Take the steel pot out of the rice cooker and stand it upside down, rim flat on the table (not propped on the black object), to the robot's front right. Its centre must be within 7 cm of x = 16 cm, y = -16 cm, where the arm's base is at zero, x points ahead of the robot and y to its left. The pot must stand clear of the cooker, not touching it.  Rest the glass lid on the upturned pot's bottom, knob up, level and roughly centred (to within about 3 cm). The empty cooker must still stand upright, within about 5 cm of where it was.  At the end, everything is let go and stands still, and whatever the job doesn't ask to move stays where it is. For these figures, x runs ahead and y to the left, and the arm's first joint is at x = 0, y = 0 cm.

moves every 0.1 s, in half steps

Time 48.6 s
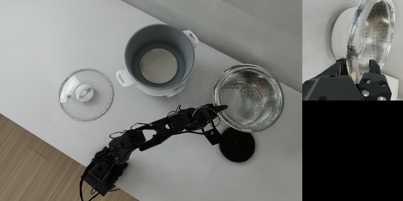C576 R557699290572563529442578475038

R512508506500500500494
R512506506500500500494
R509508504
R507506505
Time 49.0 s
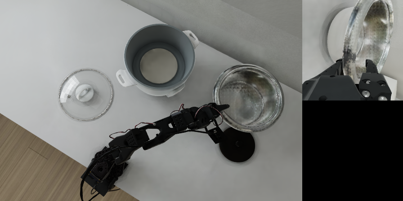C576 R559699291573562530443579476033

R509506504498500502489
R509506504498500502489
R509502504500500500493
R505502503500500500476
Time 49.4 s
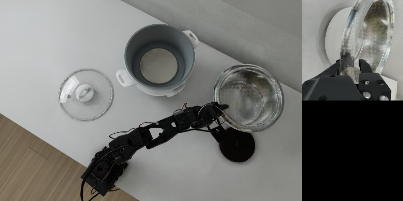C576 R561700292573561530444579476017

R500502500498500502478
R500502498498500502489
R500502498500500502492
R500504498500502502492
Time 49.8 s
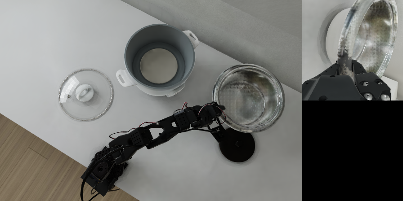C576 R561700292572562530443578475009

R500504498500500502492
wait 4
R498488500502500498492
R498472500
R500464498503500493492
R500456498506500488492
R500444498507500486492
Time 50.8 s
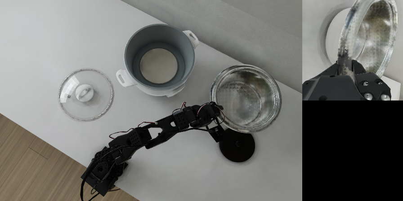C576 R559700292570565529440576473009

R498430498510500481492
R496416499511500477492
R497406495512500473492
R493398487514502472492
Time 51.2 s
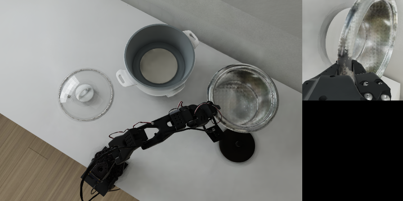C576 R556698292569566529440575473009

R488398482512504473492
R497416486511504475492
R505436495509502477492
R506444499510502479492
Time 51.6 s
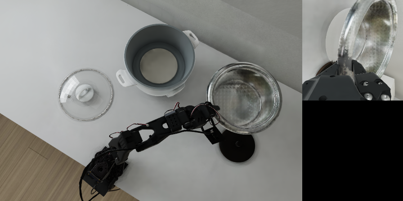C576 R554691290572563529442578475009

R506446499510502479492
R508442498510502479492
R508440498509502477492
R506448499508500482492
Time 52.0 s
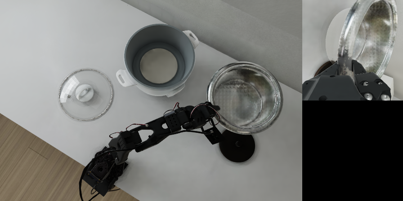C576 R555689290574560530445580476009

R506462499507500486492
R502480502505500493492
R500496500
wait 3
R477502481498502500492
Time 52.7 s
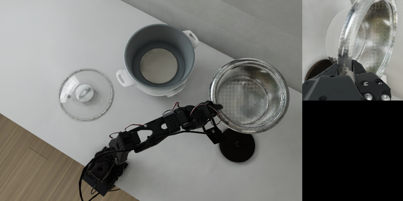C576 R555685290577556531448583478009

R454508461498506502492
R453514455497508507492
R451522456496508509492
R446526459496506509492
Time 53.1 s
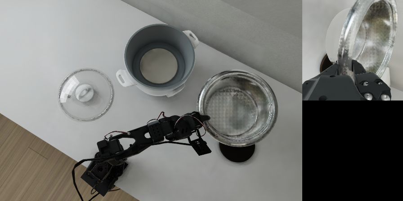C576 R544685281577557527446582480009

R450522460495506507492
R452518460497508507492
R447520459496508509492
R448524463494508512492
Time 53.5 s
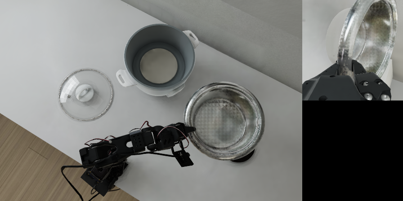C576 R534685272579557522445582484009

R446534463495508515492
R440538462494508518492
R452534470495506515492
R458536477497506515492
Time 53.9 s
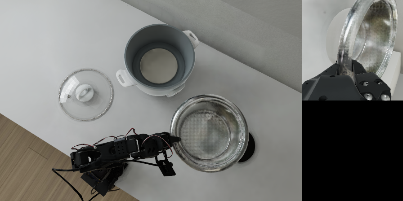C576 R523689265577561517440579486009

R456540479495504515492
R463542480495504515492
R477532489497504513492
R489532496497500513492
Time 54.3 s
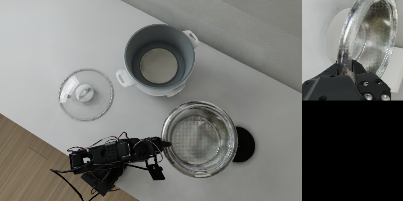C576 R518693262576564514437577487009

R491538498496500511492
R491542498497500513492
R494528499498500509492
R496520501
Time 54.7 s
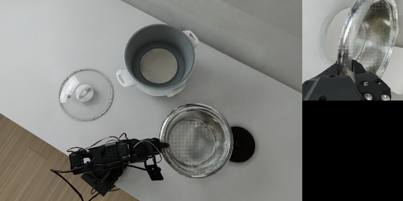C576 R516697262574566514435575487009

R496524501499498506492
R496530499498500509492
R496528501498498509492
R496526501498498509492
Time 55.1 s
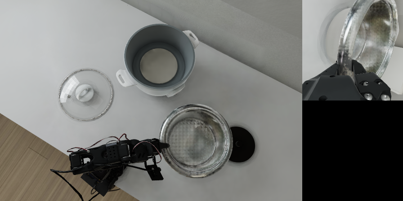C576 R517700262574566514436575487009

R494522499498500509492
R494520499498500509492
R494520501498498511492
R494520499498498511492
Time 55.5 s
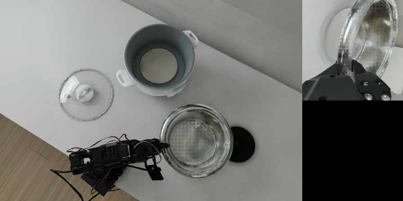C576 R517700262575565514436576487009

R494518499498498511492
R494520499498498511492
R494518499498498509492
R494516499498500509492
R496512499498500509492
R496510499497500507492
R496510501499500506492
R496510499
R498506498
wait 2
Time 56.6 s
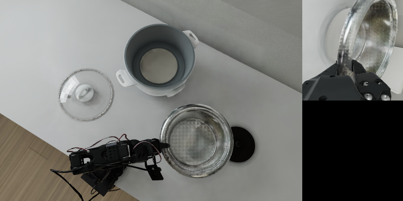C576 R517700262575565514437576487009

R498504500498500502514
R496506499498500502507
R496506499500500502519
R496504499500500500514
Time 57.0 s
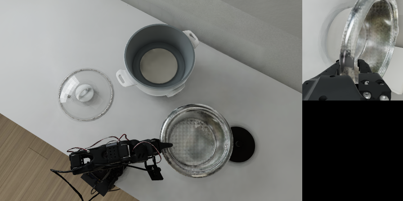C576 R517701262575565514436576487024

R474486496500500498514
R453470490500500500507
R468454493492492494505
R485444499483484489500
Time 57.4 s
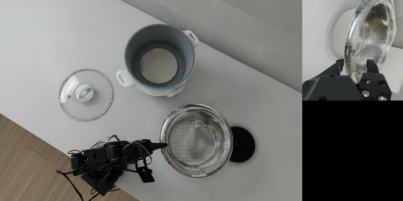C576 R510694261575565514437576481035

R494458501477478491500
R498474502473476490500
R497482503473476492500
R497482503473476492500
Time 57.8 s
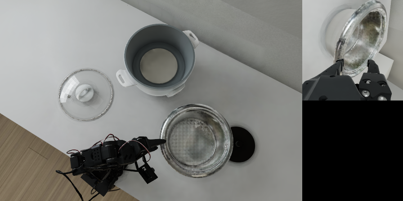C576 R509689261577562514448574457036

R498486502473476492500
R498488502473476492500
R499490504473476490500
R499492506473476490500
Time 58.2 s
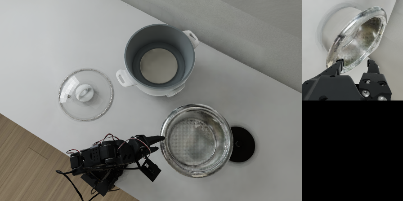C576 R509687262578561515461565435036

R499492506475474489500
R500492508475474489500
R501494512475472489500
R501492514477472489500
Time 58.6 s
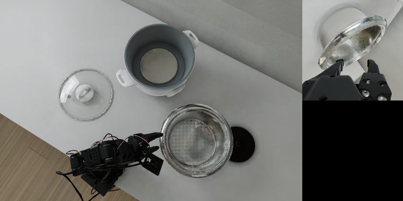C576 R509686263579559517479552418036

R502492516477472489500
R504494518477472489500
R504494518477472487500
R502494518477472487500
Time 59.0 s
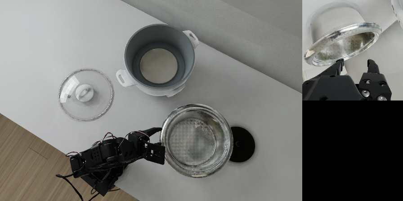C576 R509685267579557523500538407036

R502496518478472486500
R502496518478472486500
R502496520477472487500
R504496520477472487500
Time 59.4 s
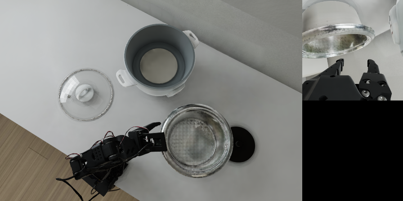C576 R510684270579554530522520405036

R502498518478474486500
R502498518478474484500
R502498518478474483500
R502502518476474485500
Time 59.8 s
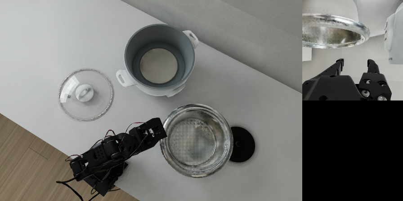C576 R511683274579549536541501409036

R504502516476474485500
R504504516476476485500
R504508516476476485500
R504510516476476483500
